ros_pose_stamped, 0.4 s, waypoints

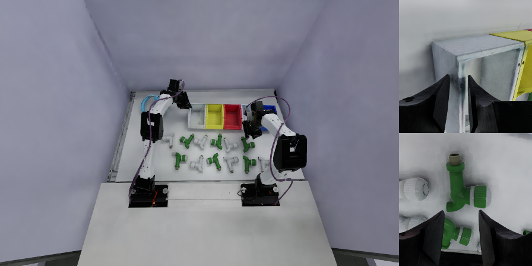R 295 -279 91, 23 6 -97, 15 -99 -2, 42. L 551 95 79, 45 -50 -74, -3 -84 54, 22. Camera -197 32 965, 52 -1 -86, -1 -100 0
right_pose: {position: {x: 0.2954, y: -0.2790, z: 0.0913}, orientation: {x: -0.990, y: -0.073, z: -0.117, w: 0.021}}
right_gripper: {position: 0.0424}
left_pose: {position: {x: 0.5511, y: 0.0946, z: 0.0793}, orientation: {x: 0.932, y: 0.050, z: 0.226, w: 0.278}}
left_gripper: {position: 0.0217}

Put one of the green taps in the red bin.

right_pose: {position: {x: 0.2805, y: -0.2767, z: 0.0862}, orientation: {x: -0.988, y: -0.073, z: -0.137, w: 0.015}}
left_gripper: {position: 0.0024}
